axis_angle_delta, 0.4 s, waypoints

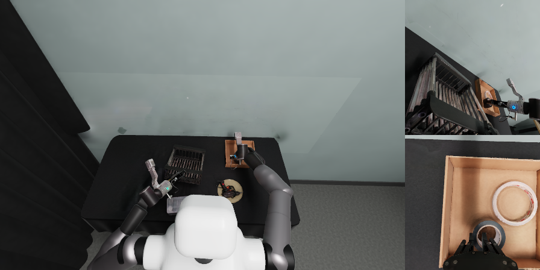R 656 -193 42, 43 1 -90, 1 -100 0, 15. L 453 130 193, 83 -44 -35, -2 -64 77, 20. Camera -125 4 1234, 63 2 -78, 4 -100 1

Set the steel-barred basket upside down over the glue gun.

right position: 0.0 0.1 -0.8; rotation: 0.01 0.74 -0.68 0.1; gripper: 0.0
left position: 1.5 -1.5 2.2; rotation: 0.75 -0.15 -0.65 16.4; gripper: 1.8
